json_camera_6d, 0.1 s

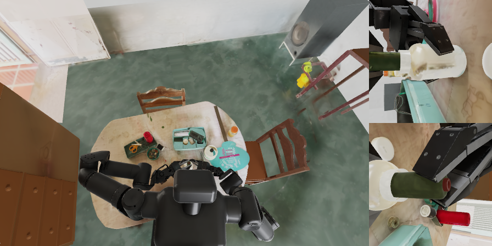R 21 285 1149, -92 -9 39, 26 -88 40, 55. L 21 250 1060, 76 -20 62, -50 -79 35, 25. Camera 1204, 2 -41 -91
{"right": {"position": [0.021, 0.285, 1.149], "rotation": [-0.308, -0.467, -0.829, 0.255, -0.880, 0.401], "gripper": 0.055}, "left": {"position": [0.021, 0.250, 1.060], "rotation": [-0.420, 0.578, 0.700, -0.501, -0.791, 0.352], "gripper": 0.025}}

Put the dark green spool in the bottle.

{"right": {"position": [0.021, 0.285, 1.148], "rotation": [-0.307, -0.467, -0.829, 0.255, -0.880, 0.401], "gripper": 0.015}, "left": {"position": [0.021, 0.252, 1.065], "rotation": [-0.420, 0.579, 0.698, -0.501, -0.790, 0.354], "gripper": 0.000}}
